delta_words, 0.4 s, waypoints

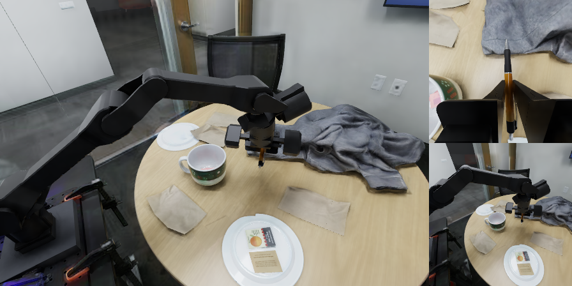R 104 416 467, 14 88 45, 96 0 -29, 9. Camera 531, -5 63 77, 100 8 0

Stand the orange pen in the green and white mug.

R left 39 up 90 near 1 tipnear 9 ccw 1 tipright 2 close 9
